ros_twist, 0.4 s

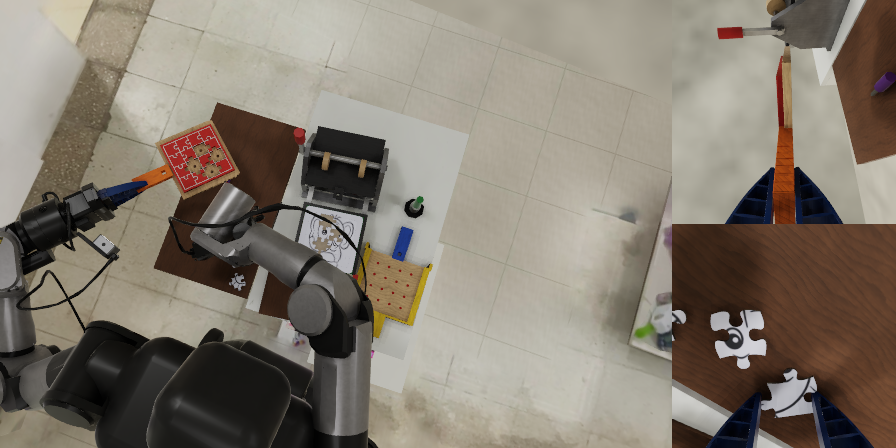R 313 138 12, 0 0 -100, 71 71 0, 33. L 316 366 172, 78 -60 -17, -13 11 -99, 12. Camera 228 -119 1245, 16 8 -98, 41 -91 0

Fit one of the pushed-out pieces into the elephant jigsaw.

right_twist: {linear: {x: 0.001, y: -0.001, z: 0.127}, angular: {x: 0.01, y: 0.01, z: 0.31}}
right_gripper: {position: 0.028}
left_twist: {linear: {x: 0.000, y: 0.000, z: 0.000}, angular: {x: 0.00, y: 0.00, z: 0.00}}
left_gripper: {position: 0.000}
